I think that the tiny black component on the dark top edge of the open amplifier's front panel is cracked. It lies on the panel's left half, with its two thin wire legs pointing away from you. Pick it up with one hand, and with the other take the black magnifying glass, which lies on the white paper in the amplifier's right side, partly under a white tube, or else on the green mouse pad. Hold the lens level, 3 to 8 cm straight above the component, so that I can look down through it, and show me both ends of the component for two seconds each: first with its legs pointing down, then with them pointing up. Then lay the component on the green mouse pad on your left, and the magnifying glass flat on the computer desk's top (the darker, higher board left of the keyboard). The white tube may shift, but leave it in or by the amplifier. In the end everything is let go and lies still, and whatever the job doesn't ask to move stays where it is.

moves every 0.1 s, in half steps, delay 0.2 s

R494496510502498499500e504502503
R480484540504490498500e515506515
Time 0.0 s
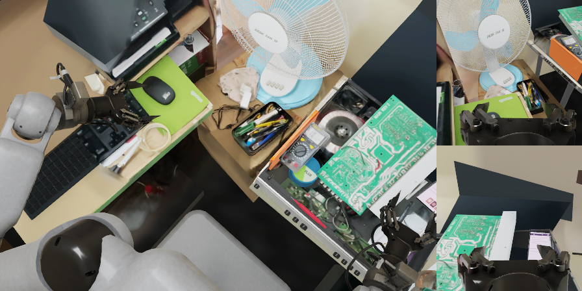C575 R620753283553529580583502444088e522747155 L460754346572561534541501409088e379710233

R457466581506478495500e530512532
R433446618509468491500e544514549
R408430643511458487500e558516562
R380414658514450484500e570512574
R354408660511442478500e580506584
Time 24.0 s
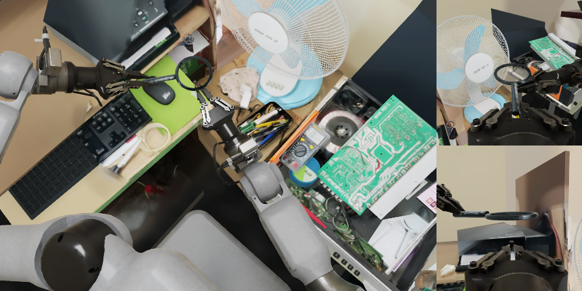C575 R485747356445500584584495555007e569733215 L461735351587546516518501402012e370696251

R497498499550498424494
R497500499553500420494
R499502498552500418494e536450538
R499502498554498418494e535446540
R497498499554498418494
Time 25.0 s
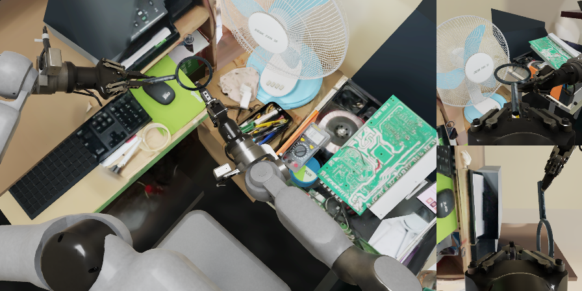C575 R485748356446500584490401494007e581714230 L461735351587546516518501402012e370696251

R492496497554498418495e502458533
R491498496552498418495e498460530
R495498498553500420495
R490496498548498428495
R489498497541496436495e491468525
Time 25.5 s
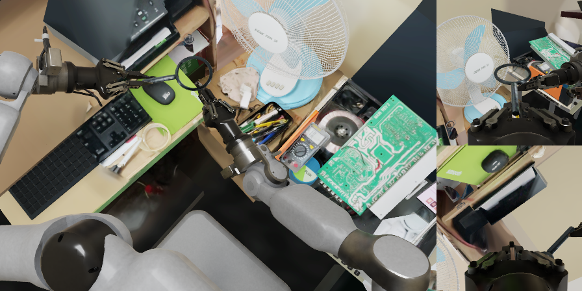C575 R485749356446500584424458451007e582700240 L461735351587546516518501402012e370696251

R492498497529498456495e500500500
R497498499517502477495
R496498497508500489495
R494498497e501506497
R493496499e502508495
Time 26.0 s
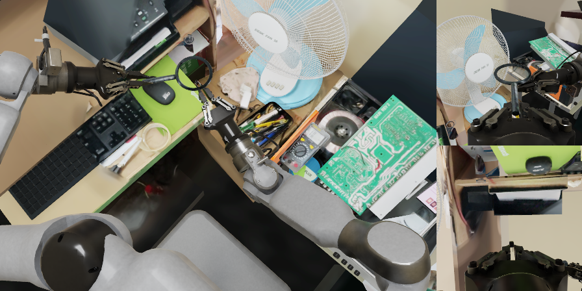C575 R485750355445500584416499445006e581694245 L461735351587546516518501402012e370696251

R496498497
R496498497
R497498499
hold
hold
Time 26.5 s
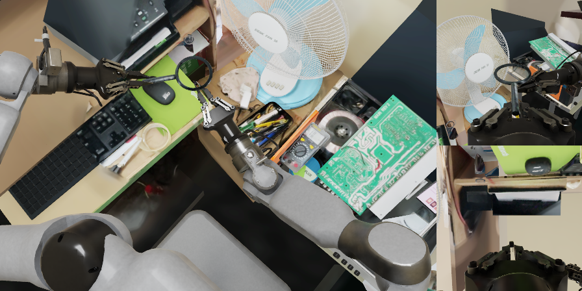C575 R484749355445500583417500445007e581695245 L461735351587546516518501402012e370696251

hold
hold
hold
hold
hold
hold
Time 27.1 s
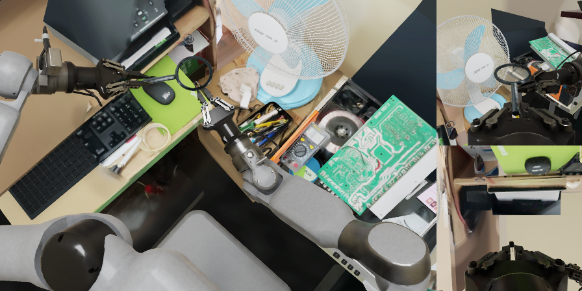C575 R484749355445500583417500445007e581695245 L461735351587546516518501402012e370696251

hold
hold
hold
hold
hold
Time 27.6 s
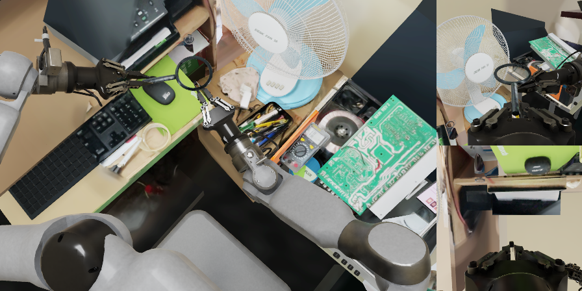C575 R484749355445500583417500445007e581695245 L461735351587546516518501402012e370696251

hold
hold
hold
hold
hold
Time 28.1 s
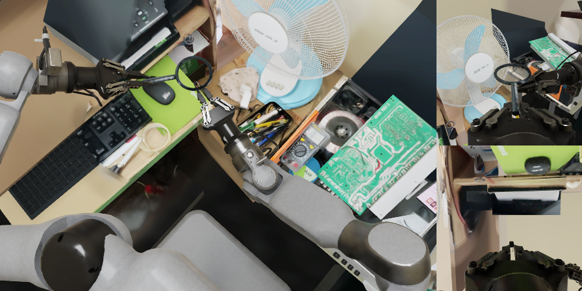C575 R484749355445500583417500445006e581695245 L461735351587546516518501402012e370696251

hold
hold
hold
hold
hold
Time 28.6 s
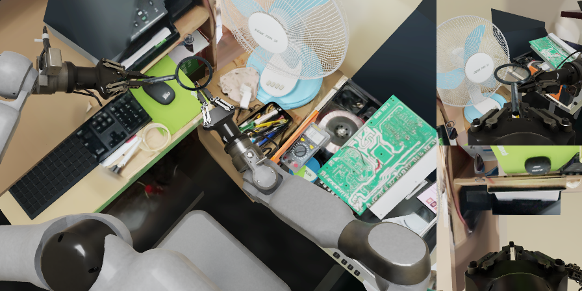C575 R484749355445500583417500445006e581695245 L461735351587546516518501402012e370696250

L470504495498494501490
L440508489498488501490
R497502499e506532477 L404516480498482501490
R497504499e508542469 L382518478500478500490
R498520496490502498495 L368522477500474500490
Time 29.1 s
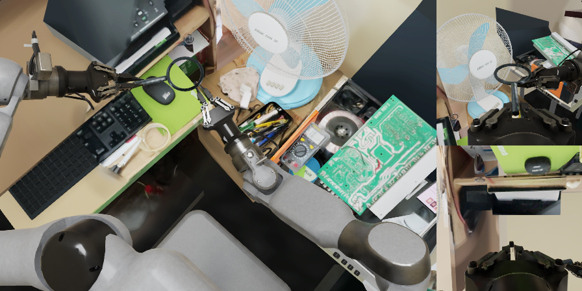C575 R484749355445500583417500445006e581695244 L454735349586546520522501403012e370696244

R492530493485500492495 L365522476498472501490
R480542483479498486495e505510488 L364522474498472501490e509474427
R475556479475498482495e502514490 L364520474500474500490e507470440
R472558476473498483495 L372532479498470501490
R471558479473498483495 L379542484498464501490
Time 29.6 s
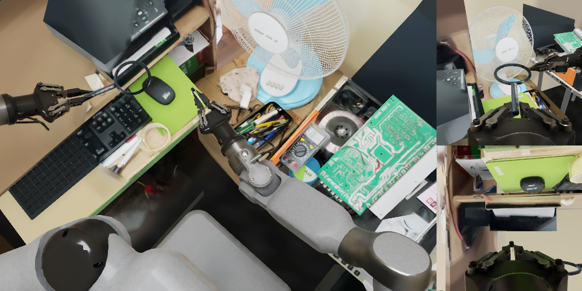C575 R482758353445515582417500444006e582700241 L422740343580545538543501410012e373694224

R466556479473496483495e484504513 L397556493498456501490
R469560476472496481495e481512510 L410568500498452501490
R471556479476498485495 L427574502499450498490
R471552484480498488495 L430576505499450498490
R481550490487500493495 L435576505499452498490e541532463
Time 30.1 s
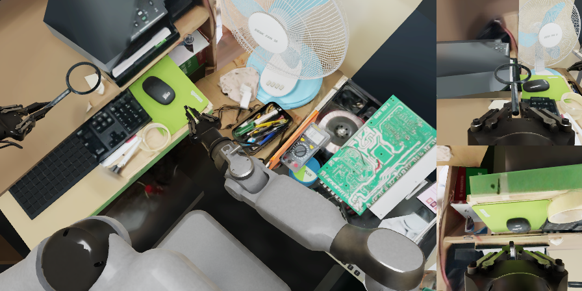C575 R476774347449544574418500443006e579702242 L394752342560547565572502431012e380696211

R485544492495500498495 L437574506501452497490e537530472
R490542494 L451574505501464497490
R492536497e475552470 L463572508499474498490
R495526498 L475564513499486498490
R497522499 L487558509e489510526
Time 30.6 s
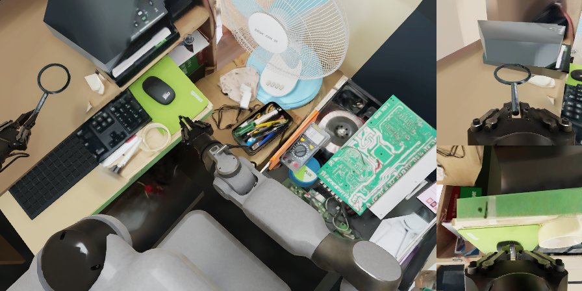C575 R472786345450552569419500442006e573716237 L377771345531546583593502464012e389704203

R499512503 L492546506e483498523
R497510499 L496538500
R497504499 L498526496
L500518500
L500510500e489490506
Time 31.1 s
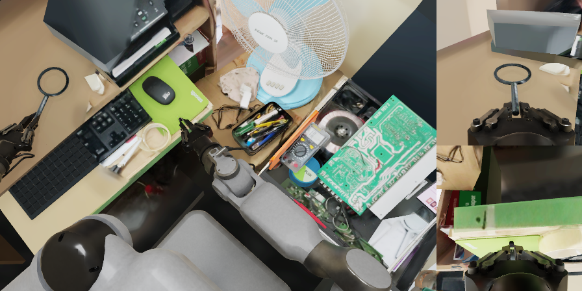C575 R471790345451553569418500442006e569722233 L374782347528546584595501468012e388708208

Re495508494 L500506500e490488503
Re495508494 L500504496
L500504496
L501504497
L501504497
